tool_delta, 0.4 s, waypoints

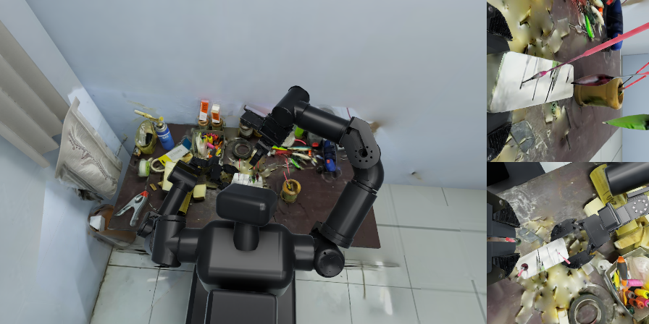R 54 968 569, -29 96 -1, 53 17 83, 5. L -17 1225 600, 86 50 -10, -11 0 -99, 63. Camera 1260, 1 86 50, 100 -1 0

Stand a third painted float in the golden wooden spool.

R365582455506497475495 L500500500500500500459
